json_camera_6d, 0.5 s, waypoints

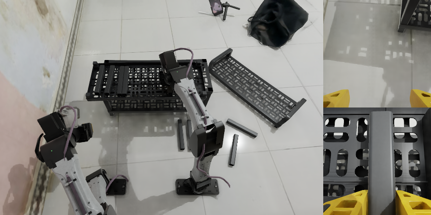R 37 -139 883, -4 -13 99, 100 -3 3, 22. L -335 87 741, -12 -15 98, 98 -14 10, 53. Camera 940, 2 -51 -86
{"right": {"position": [0.037, -0.139, 0.883], "rotation": [-0.023, -0.992, -0.127, 0.999, -0.027, 0.034], "gripper": 0.022}, "left": {"position": [-0.335, 0.087, 0.741], "rotation": [-0.121, -0.978, -0.169, 0.985, -0.140, 0.102], "gripper": 0.053}}

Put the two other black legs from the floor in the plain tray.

{"right": {"position": [0.038, -0.141, 0.881], "rotation": [-0.014, -0.991, -0.134, 1.000, -0.016, 0.018], "gripper": 0.037}, "left": {"position": [-0.335, 0.087, 0.741], "rotation": [-0.122, -0.978, -0.170, 0.985, -0.140, 0.097], "gripper": 0.052}}
